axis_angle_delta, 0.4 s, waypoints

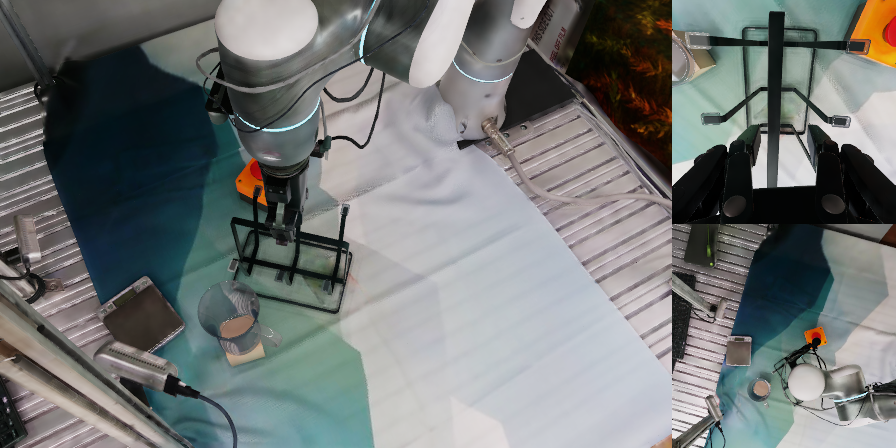R 479 153 175, -2 -1 -100, -62 -79 2, 42. Camera 642 560 998, -24 -40 -88, -88 47 3

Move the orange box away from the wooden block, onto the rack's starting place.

position: -1.6 -6.6 2.5; rotation: 0.03 -0.05 1.00 23.9; gripper: 8.4
